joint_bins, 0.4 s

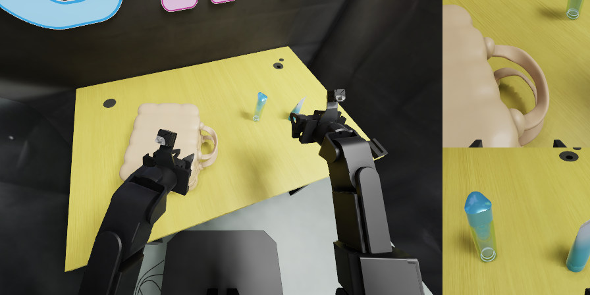R joints 2 10 -2 -112 -13 6 43, 549 -222 241, 91 13 -40, 14 -99 -1, 71. L joints -19 -5 -12 130 3 -6 -52, 417 108 242, 80 -29 -53, -34 -94 0, 35. Torso joints 25. Base. Camera 218 26 638, 49 -2 -87, 0 -100 2

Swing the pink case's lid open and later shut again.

128 128 128 128 128 128 128 183 128 128 128 128 128 128 128 92 128 141 135 126
